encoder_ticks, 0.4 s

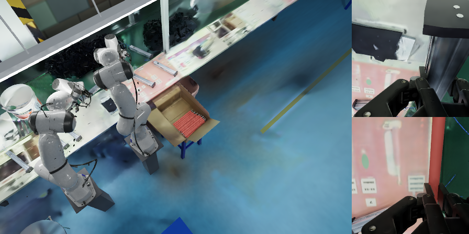R joints 10 13 -31 -121 11 131 62, 527 -468 168, -1 2 -100, 100 -4 -1, 14. L joints 115 -25 -152 -116 -61 147 86, 506 -171 136, 9 -46 -88, 98 19 0, 32. Camera -677 -28 1675, 34 -30 -89, -64 -76 1
2157,2199,1691,668,2168,3540,2759,14,3357,1759,316,732,1359,3726,3028,32

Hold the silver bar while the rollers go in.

2148,2241,1692,660,2201,3581,2768,0,3357,1759,316,732,1359,3726,3028,0
